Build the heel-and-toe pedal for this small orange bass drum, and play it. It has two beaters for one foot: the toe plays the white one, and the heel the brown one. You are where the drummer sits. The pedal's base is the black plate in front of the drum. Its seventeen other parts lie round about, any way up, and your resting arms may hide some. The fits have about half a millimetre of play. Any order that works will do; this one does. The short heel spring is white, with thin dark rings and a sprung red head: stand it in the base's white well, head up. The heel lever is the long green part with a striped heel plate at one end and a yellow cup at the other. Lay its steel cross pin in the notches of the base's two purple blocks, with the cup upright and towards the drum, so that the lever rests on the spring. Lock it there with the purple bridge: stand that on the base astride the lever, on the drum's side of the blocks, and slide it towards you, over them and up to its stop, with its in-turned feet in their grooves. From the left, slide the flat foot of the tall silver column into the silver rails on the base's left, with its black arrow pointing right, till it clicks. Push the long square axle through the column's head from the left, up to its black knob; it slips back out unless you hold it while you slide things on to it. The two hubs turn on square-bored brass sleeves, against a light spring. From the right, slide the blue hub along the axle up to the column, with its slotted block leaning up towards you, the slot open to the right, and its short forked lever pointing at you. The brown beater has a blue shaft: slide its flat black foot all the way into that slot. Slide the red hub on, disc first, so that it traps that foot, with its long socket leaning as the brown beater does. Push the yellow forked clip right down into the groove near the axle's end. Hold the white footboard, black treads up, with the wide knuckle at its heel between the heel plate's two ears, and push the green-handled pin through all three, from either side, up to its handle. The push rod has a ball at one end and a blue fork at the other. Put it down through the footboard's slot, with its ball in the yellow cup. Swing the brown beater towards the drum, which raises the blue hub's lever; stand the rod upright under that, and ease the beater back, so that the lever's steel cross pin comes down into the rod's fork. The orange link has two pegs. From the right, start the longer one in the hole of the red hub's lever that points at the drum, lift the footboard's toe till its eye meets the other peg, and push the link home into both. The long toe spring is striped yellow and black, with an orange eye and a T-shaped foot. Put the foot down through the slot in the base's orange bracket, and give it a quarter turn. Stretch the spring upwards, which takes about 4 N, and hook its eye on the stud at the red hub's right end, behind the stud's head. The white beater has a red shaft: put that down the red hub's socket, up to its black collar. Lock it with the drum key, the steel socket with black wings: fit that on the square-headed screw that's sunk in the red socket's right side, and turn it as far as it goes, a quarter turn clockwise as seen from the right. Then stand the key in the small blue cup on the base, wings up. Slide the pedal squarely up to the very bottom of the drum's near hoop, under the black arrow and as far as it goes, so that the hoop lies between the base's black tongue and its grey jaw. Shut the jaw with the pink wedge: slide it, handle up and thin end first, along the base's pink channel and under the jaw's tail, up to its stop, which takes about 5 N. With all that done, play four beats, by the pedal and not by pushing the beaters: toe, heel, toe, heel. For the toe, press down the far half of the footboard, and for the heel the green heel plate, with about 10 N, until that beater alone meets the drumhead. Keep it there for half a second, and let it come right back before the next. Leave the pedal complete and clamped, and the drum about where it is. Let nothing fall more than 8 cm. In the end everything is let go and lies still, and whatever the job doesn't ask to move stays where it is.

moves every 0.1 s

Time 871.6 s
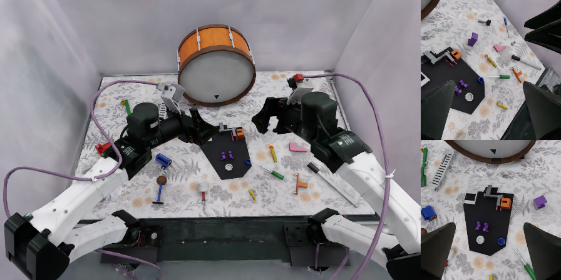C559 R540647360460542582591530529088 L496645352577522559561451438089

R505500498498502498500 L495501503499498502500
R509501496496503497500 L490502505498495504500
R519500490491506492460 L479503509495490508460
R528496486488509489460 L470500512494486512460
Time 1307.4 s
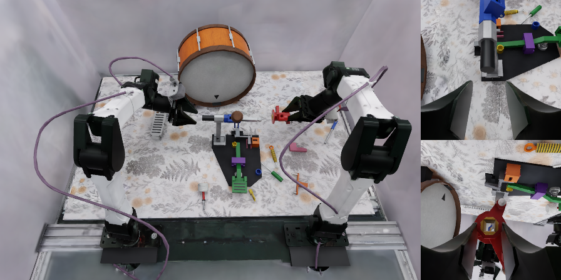C559 R565676379456589513498513401028 L485673379596528495494501400043

R481504487488502509490
R485503486488501509490
R485502485489501509490
R484503485488501509490
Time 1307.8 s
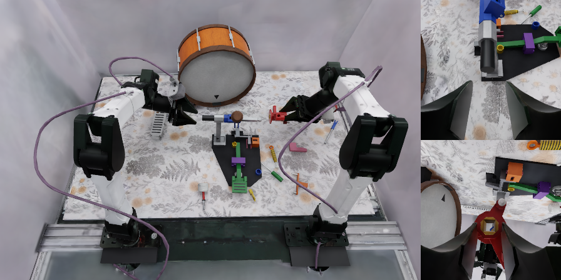C559 R563677380456589512497512401028 L485673379596528495494501400043

R483503485488501508490
R484503483488500508490
R487502483488500508490
R491501483489501508490
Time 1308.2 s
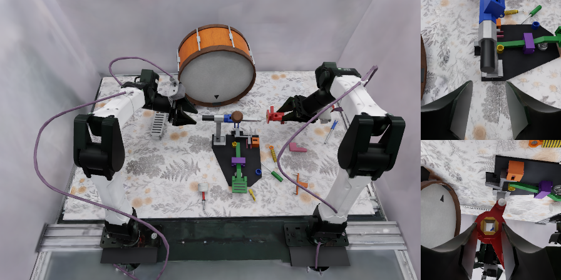C559 R561678380455589511497511401028 L485673379596528495494501400043

R492500483489501508490
R492500483489501508490
R492500482489501508490
R493500482489501507490
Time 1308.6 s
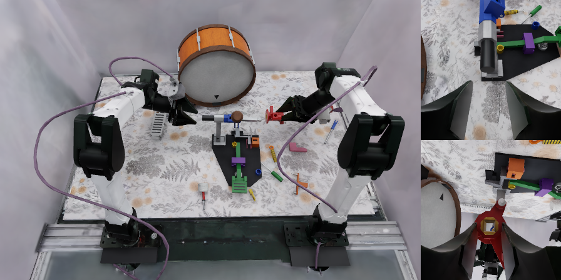C559 R561678380454588511497510401028 L485673379596528495494501400043

R494500483490501506490
R497501485491501504490
R498502488493500502490
R500503492495500501490
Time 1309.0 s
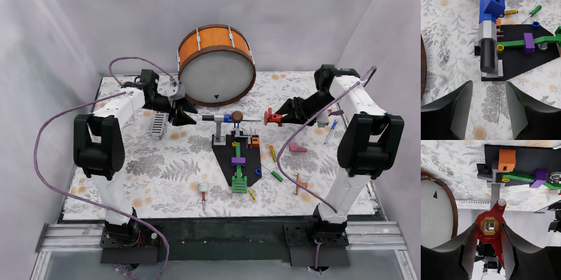C559 R559677377449586505496503400028 L485673379596528495494501400043

R500503495
R501502498
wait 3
L502501499
L505501498500501500500
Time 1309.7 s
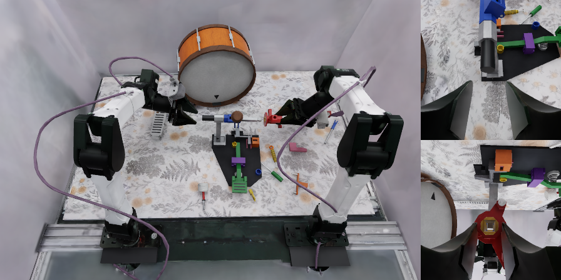C559 R558678376449586503496501400028 L486673379596528495494501400043

L508502498
L508503498
L508504498
L508505497
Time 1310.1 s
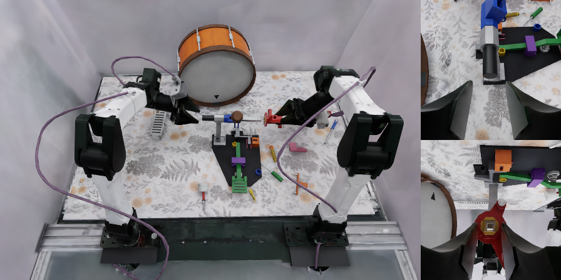C559 R558678376449586503496501400028 L488672380596527494493503400043

L508507497
L507508496
L508508495
L508508495
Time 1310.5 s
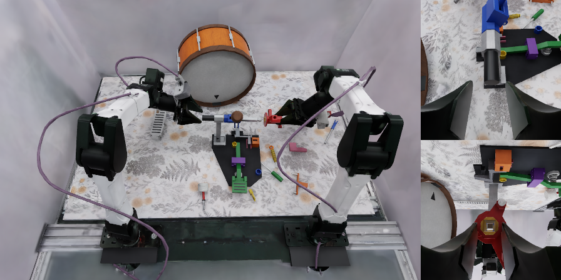C559 R558678376449586503496501400028 L490673380596527494493502400043

L507507495
L507506495500499502500
L507505496
L507505496
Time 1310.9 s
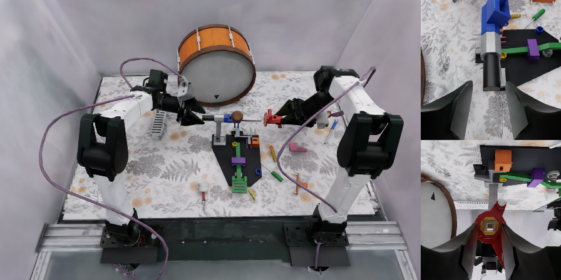C559 R558678376449586503496501400028 L493674380596528494493502400043

L507503495
L507503495
L506502495
L505501496
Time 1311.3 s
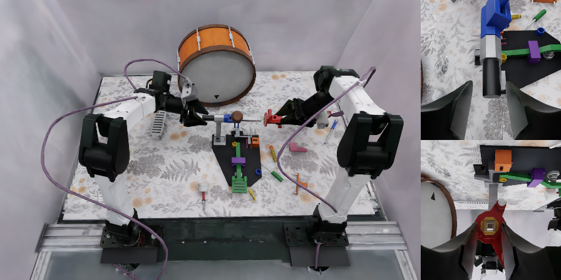C559 R558678376449586503496501400028 L495676380596528494493501400043

L504500496
L502501495
L501501495
L499501494
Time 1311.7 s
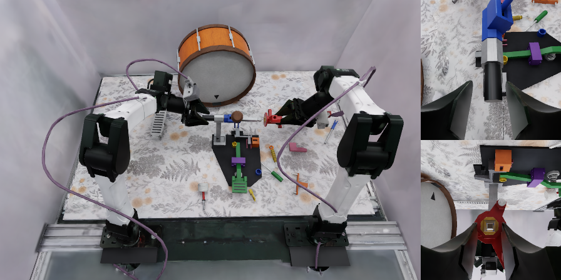C559 R558678376449586503496501400028 L496675380596528495494502400043

L499501494
L499501494
L499501494
L499499495
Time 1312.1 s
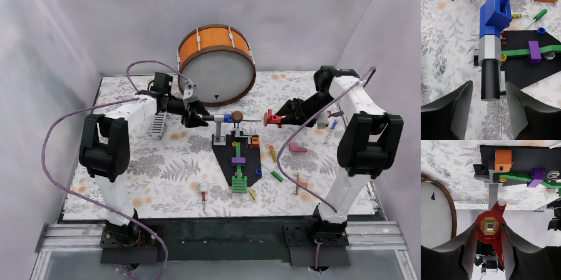C559 R558678376449586503496501400028 L496677379596529495494501400043

L500496497
L500495499
L500498500
hold
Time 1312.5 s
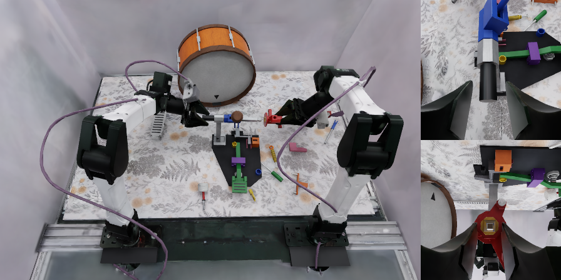C559 R558678376449586503496501400028 L496675379596529495494503400043

L500503500
L500502500
L500502500
L500502500
L500502500
L500502500
L500502500
L500502500
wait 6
L500502500500500500460
L500502500500500500460
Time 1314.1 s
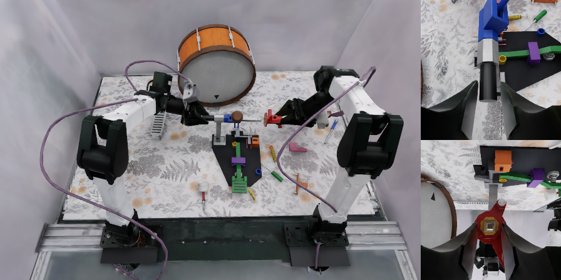C559 R559678376449586503496501400028 L496675379596529495494503400025

L500502500500500500470
L500502500499500500480
L500502500499500500480
L500501500500500500480
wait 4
R499500500
R497501501
R495501501
R494502501
R493502501
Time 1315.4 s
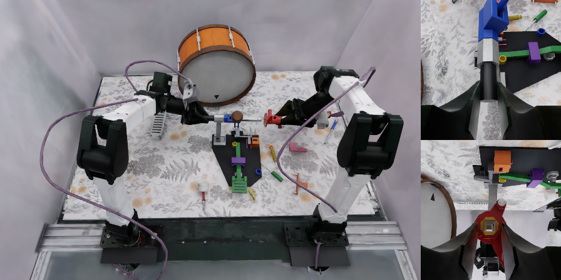C559 R558678376449586502496501400028 L496675379596528495494503400020

R491501502
R490500503
R490499504
R491499504
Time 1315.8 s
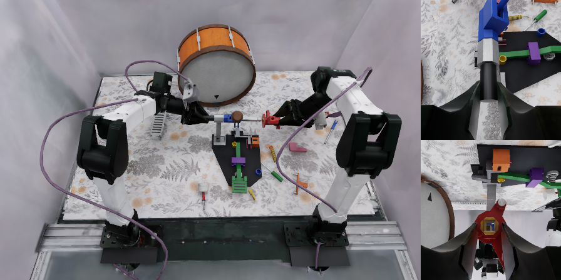C559 R557679376449586502497500400028 L496675379596528495494503400020

R491499504
R491499504
R491499504
R491499504
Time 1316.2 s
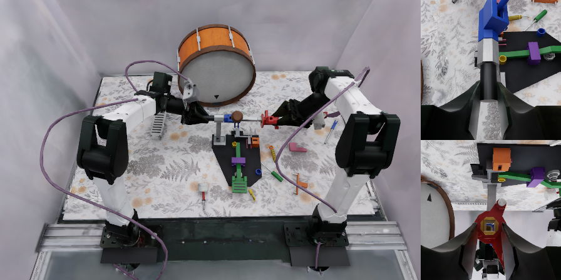C559 R556679376449586502497500400028 L496675379596528495494503400020

R489498503
R488498503
R486497503
R484496503
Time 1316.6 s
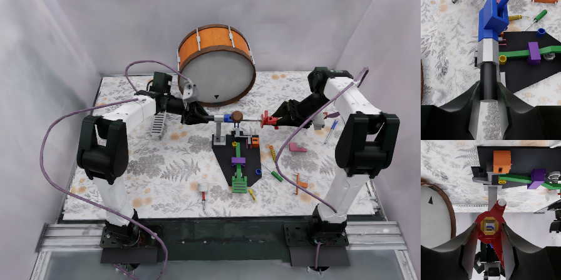C559 R556680376451587502495499400028 L496675379596528495494503400020

R481495503
R478494503502500503490
R476494503502500503490
R500500500500500500490
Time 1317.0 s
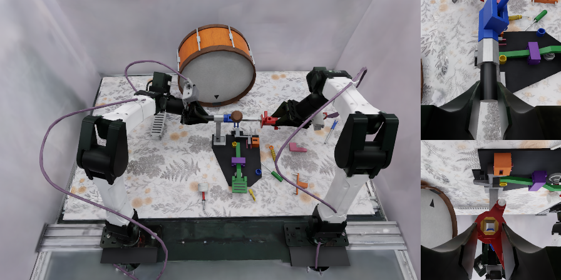C559 R555681376452588502494499400028 L496675379596528495495503400020

R500500500
hold
R498499500
R500499500
R501499500
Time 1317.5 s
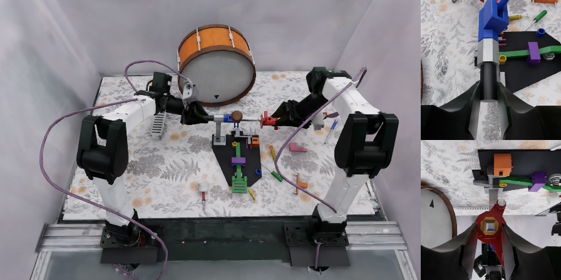C559 R555681376453588502495499400028 L496675379596528495494503400020

R504497500
R505496499500500502490
R505493500501500504490
R505490501502500505490
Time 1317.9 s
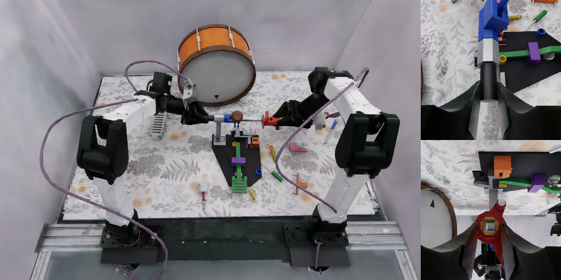C559 R557681376452588502495500400028 L496675379596528495494503400020

R499489501502500506490
R492489500502499506490
R489490500502499505490
R490491501502499504490
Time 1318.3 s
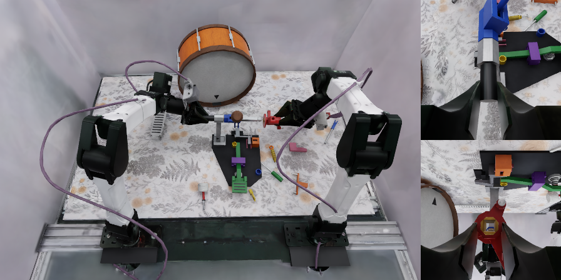C559 R558680377451587503494500400028 L496675379596528495494503400020

R491491501502499504490
R491491500501499503490
R491491500501499503490
R491492500501499503490
R492492501502500503490
R493492501502500503490
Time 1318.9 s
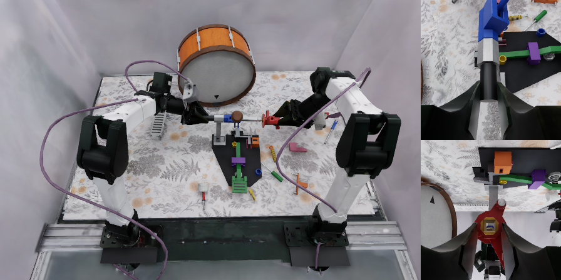C559 R556680376449586502495500400028 L496675379596528495494503400020

R496493502
R498494501
R499495501
R500495501
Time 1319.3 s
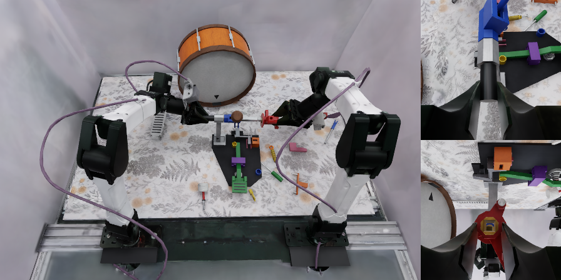C559 R556679376448585502496500400028 L496675379596528495494503400020

R500496500
R501496500
R501497500
hold
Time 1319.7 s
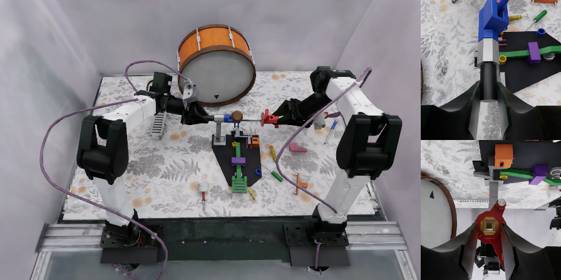C559 R556678376448585503495501400028 L496675379596528495494503400020

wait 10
R500502501
R500502501
R500503501
R500503502501500500490
R499503502
R498503502
R496503501
R495503501
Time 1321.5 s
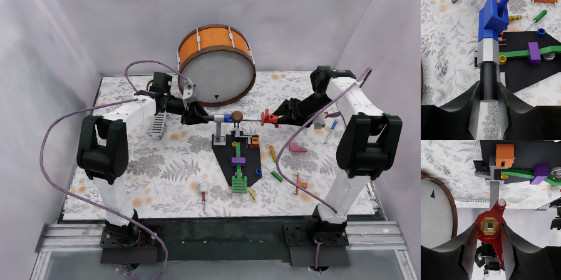C559 R556678377448585504495502400028 L496675379596528495494503400020

R494503501
R493503500
R493503500
R492503500
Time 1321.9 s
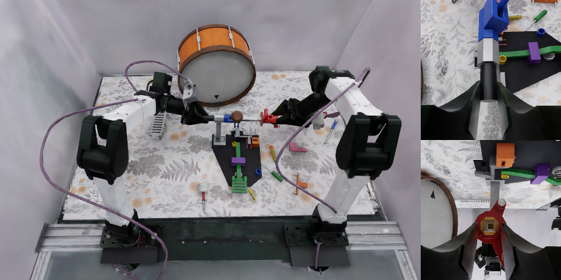C559 R555678377448585504494501400028 L496675379596528495494503400020

R494502500
R496502500
R497501501
R497502501
R497501501
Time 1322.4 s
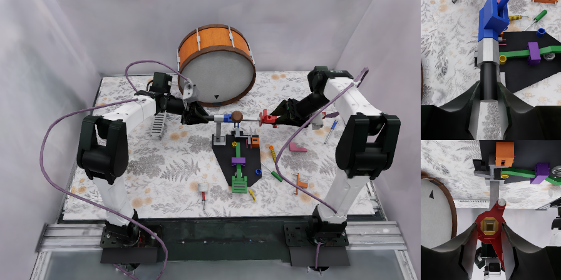C559 R554678377448585504495501400028 L496675379596528495494503400020

R497501501
hold
hold
hold
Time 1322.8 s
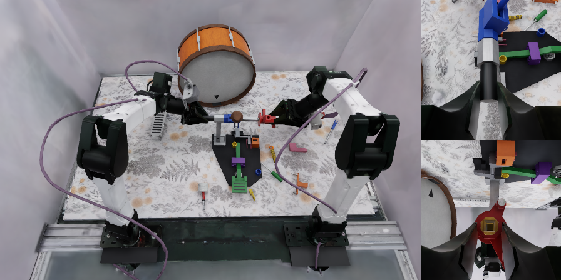C559 R553678377447585504495502400028 L496675379596528495494503400020

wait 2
R501500500499500499490
R500500500498501499490
R497499499496501499490
R495498499495501500490
R494498499497501500490
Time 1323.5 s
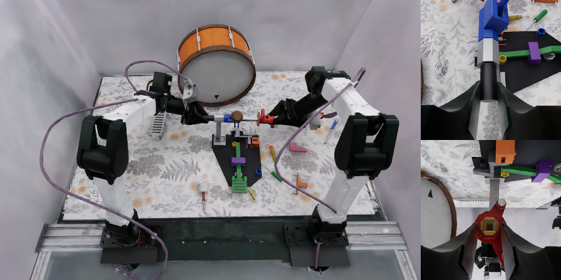C559 R552678377447585503494501400028 L496675379596528495494503400020

R495499500499500501490
R495499501501500501490
R495499501503499501490
R495499501501499501490
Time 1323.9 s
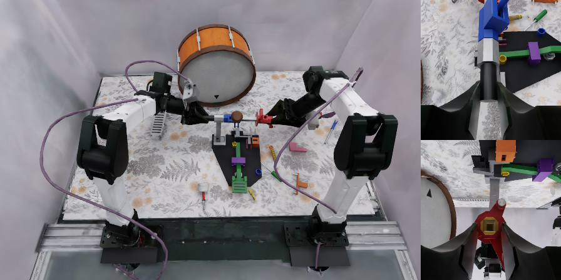C559 R550678377447585504494501400028 L496675379596529495494503400020

R495499501499499501490
R494499500497499500490
R494499501495499500490
R495499501497500499490
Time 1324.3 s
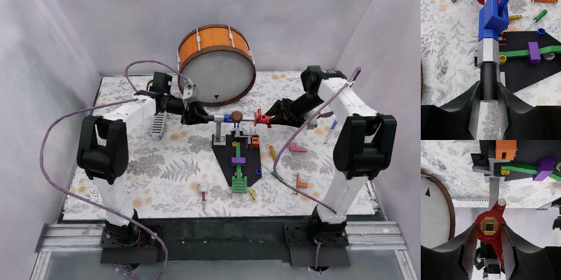C559 R549678377448585503495501400028 L496675379596529495494503400020

R496500501499501500490
R497501501
hold
hold
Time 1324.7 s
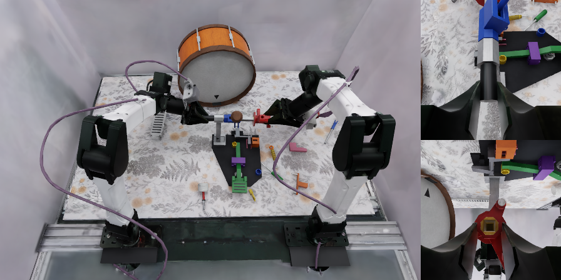C559 R548678377448586503495500400028 L496675379596529495494503400020

hold
R498501501
R497500500
R494500500
R491499500
R490499500
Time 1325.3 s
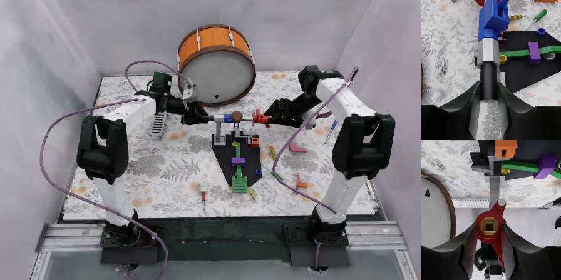C559 R547678377448585503494500400028 L496675379596529495494503400020

R489499501
R489499500
R489499500
R486499500
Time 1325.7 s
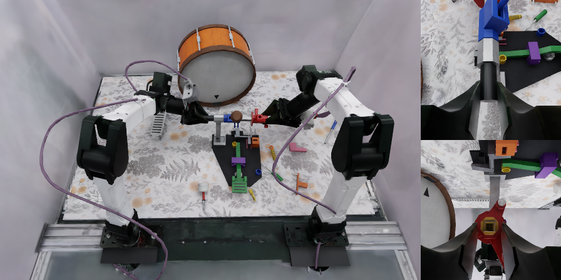C559 R546678377448586503494500400028 L496675379596529495495502400020

R500500500
R500500500
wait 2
R503499499500500499490
R504499499
R501498499498500499490
R498497498497500499490
R497497498496500500490
R495497498498500500490
R494497499500500500490
R492498499501499501490
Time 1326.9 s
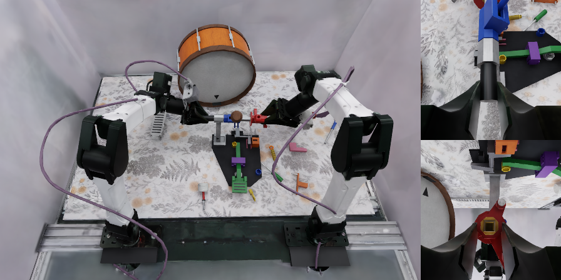C559 R545678377448586503494500400028 L496675379596529495494502400020

R491498499503499501490
R490498499501498501490
R489498499499498500490
R487497499497498500490
